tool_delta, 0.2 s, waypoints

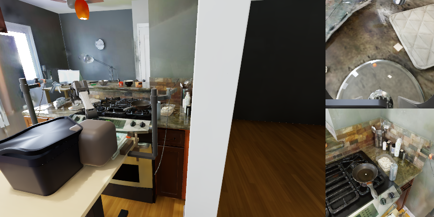R -897 448 1512, -42 73 54, 79 0 61, 65. Camera 493, 0 31 95, 100 0 0

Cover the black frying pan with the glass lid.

R502500498500501500499
